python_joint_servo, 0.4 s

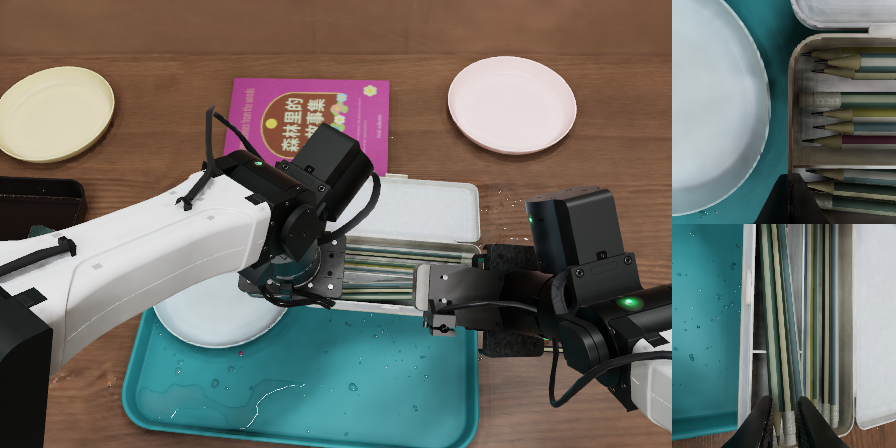R joints 17 72 37 -19 -18 -72, 285 -109 123, 45 45 -77, 88 -5 48, 13. L joints -35 103 70 -47 -8 -31, 312 61 91, 23 1 -97, -6 -100 -3, 2. Camera 1 -14 729, 52 5 -85, 4 -100 -4
right.servo_j([0.290, 1.264, 0.654, -0.340, -0.307, -1.252])
right.gripper.move(0.013)
left.servo_j([-0.614, 1.794, 1.226, -0.816, -0.146, -0.535])
left.gripper.move(0.002)

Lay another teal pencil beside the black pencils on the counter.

right.servo_j([0.346, 1.284, 0.625, -0.267, -0.275, -1.187])
left.gripper.move(0.000)
